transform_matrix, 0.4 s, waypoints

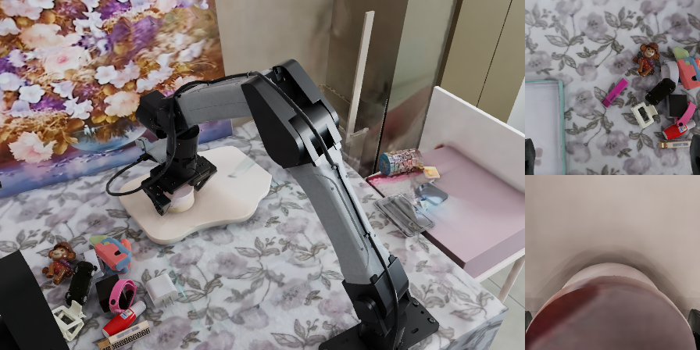R 446 -65 38, 20 9 -98, 34 -94 -1, 96. L 283 272 310, 47 0 -88, -1 -100 -1, 98. Camera -283 143 706, 67 -38 -64, -49 -87 0
right matrix: 0.918 0.341 0.200 0.446 0.331 -0.940 0.086 -0.065 0.217 -0.013 -0.976 0.038; gripper: 0.096
left matrix: 0.881 -0.013 0.473 0.283 -0.017 -1.000 0.004 0.272 0.473 -0.011 -0.881 0.310; gripper: 0.098

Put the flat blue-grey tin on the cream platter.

right matrix: 0.916 0.339 0.215 0.437 0.328 -0.941 0.087 -0.074 0.232 -0.009 -0.973 0.077; gripper: 0.097
